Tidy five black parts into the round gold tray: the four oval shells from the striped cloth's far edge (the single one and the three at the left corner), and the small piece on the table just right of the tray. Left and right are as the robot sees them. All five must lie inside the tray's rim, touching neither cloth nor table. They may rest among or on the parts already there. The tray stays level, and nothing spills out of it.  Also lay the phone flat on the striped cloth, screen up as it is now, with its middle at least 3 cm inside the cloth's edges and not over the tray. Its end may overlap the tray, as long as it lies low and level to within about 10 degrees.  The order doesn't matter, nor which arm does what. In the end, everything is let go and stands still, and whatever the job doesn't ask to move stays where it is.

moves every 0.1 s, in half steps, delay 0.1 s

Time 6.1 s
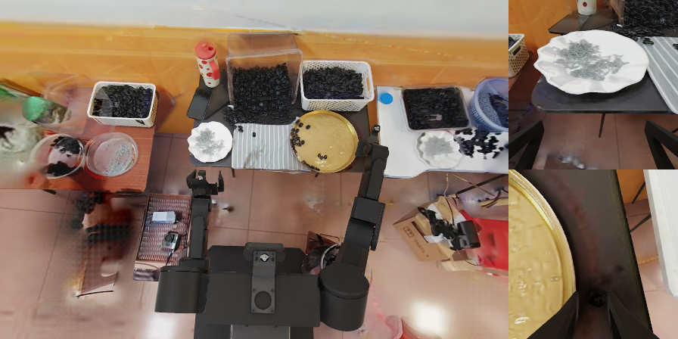C571 R624799370505590543597506477028e608766271 L458796345505539592600498495099e442791226

R499514493
R501514494
R499510496
R502508496
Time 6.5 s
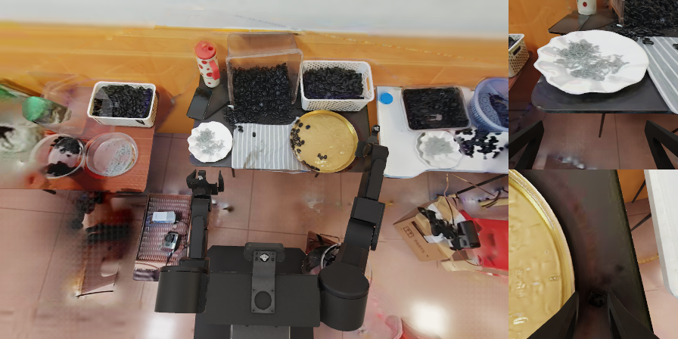C571 R624800369505590543597506477028e608766271 L458796345505539592600498495099e442791226

hold
hold
hold
hold
R503502500500500500471
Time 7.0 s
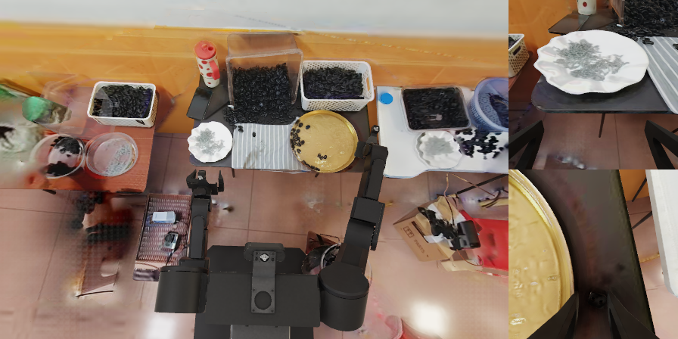C571 R623800369505590542597506477028e608766271 L458796345505539592600498495099e442791226

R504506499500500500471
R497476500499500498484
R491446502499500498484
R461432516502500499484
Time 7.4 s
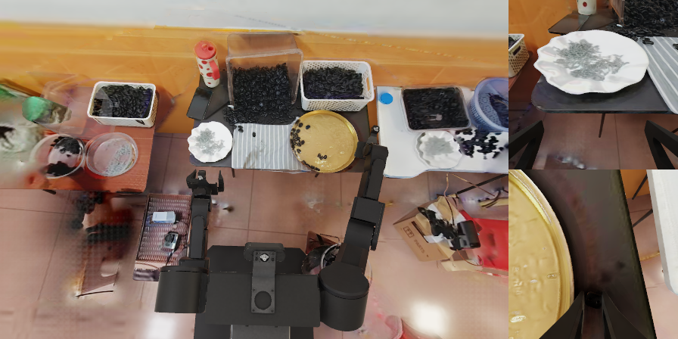C571 R623799368504592539597505476017e608766272 L458796345505539592600498495099e442791226

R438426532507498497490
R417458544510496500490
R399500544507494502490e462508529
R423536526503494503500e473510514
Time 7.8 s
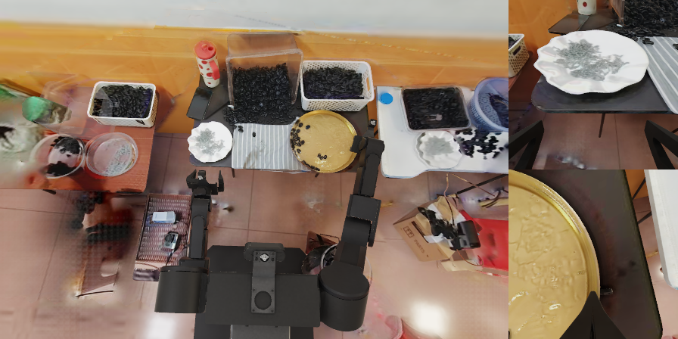C571 R613793372507591541597504475000e605765275 L458796345505539592600498495099e442791226

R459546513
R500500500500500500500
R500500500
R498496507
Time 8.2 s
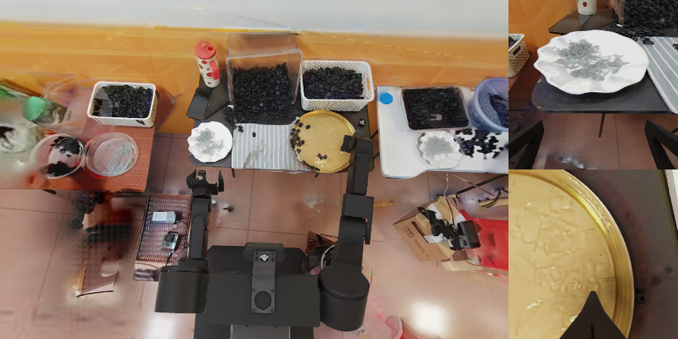C571 R609796374507591542597503476000e603766276 L458796345505539592600498495099e442791226

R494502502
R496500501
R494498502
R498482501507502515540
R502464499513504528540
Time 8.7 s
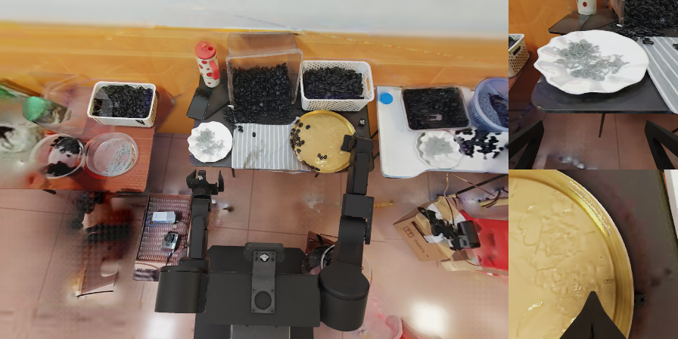C571 R609795375503590543597507477007e603766276 L458796345505539592600498495099e442791226

R516458492515506534535
R526460484515506534515
R543474470512508531500
R546482465512508531500e534504457
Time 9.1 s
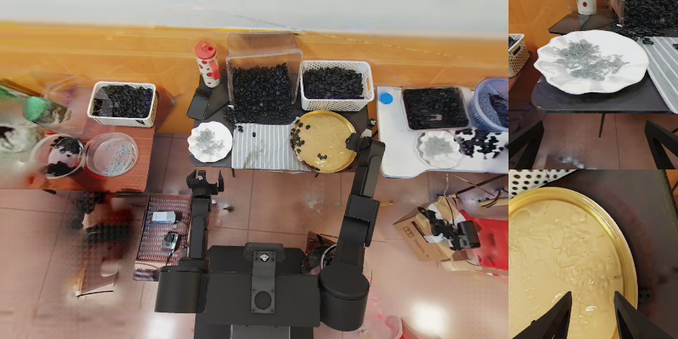C571 R611788373482584551591534476042e605767273 L458796345505539592600498495099e442791226

R534500472512508531500e528504459
R532516479510508528500
R514518489505506519500
R510520490498504507500
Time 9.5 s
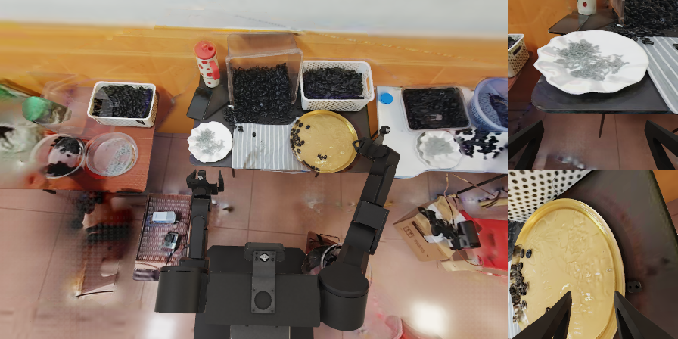C571 R615788370468574559581553476042e608768268 L458796345505539592600498495099e442791226

R501510494
R502506496
R502506496
R502506496
R499506496
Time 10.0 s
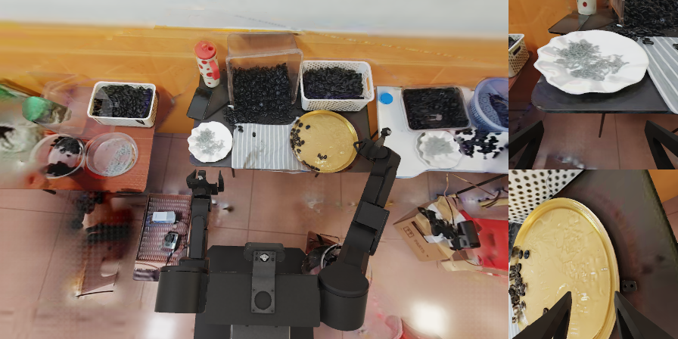C571 R616789370468575559581554476042e608768267 L458796345505539592600498495099e442791226

R499506496
R499504498
hold
hold
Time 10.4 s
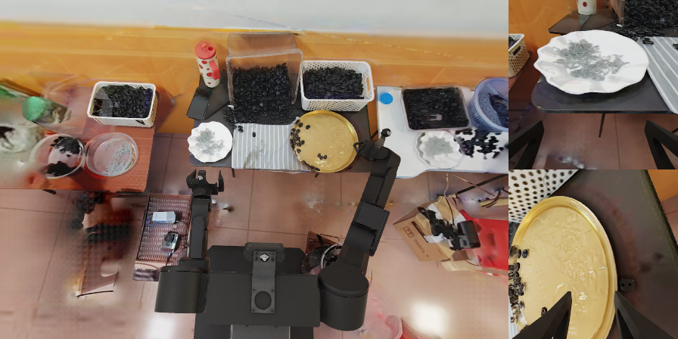C571 R616789369468575558581553475042e608768267 L458796345505539592600498495099e442791226

hold
R504510512
R509520521
R505528516
R501516514
R494508512
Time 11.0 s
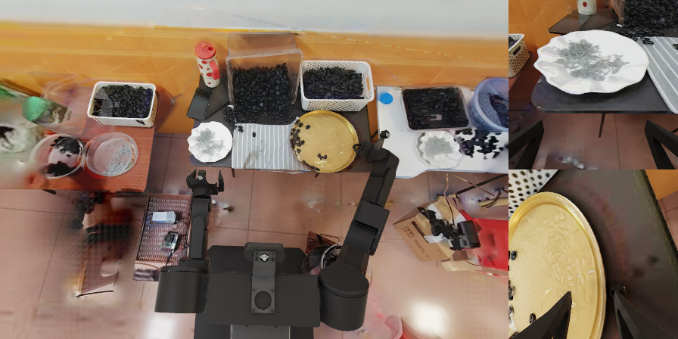C571 R617796370468575558580554474042e608768267 L458796345505539592600498495099e442791226

R492506512e507492505
R493506511e511490504
R497514505
R503514500
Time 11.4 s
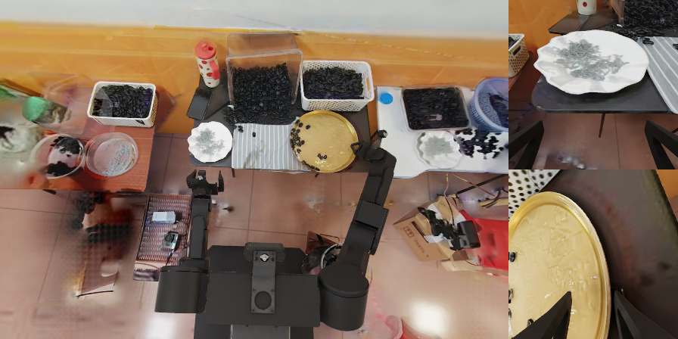C571 R615797372468574559581554476042e608768268 L458796345505539592600498495099e442791226

R503510500
R502506499
R502506499
R502506499
R503506500
R503506500
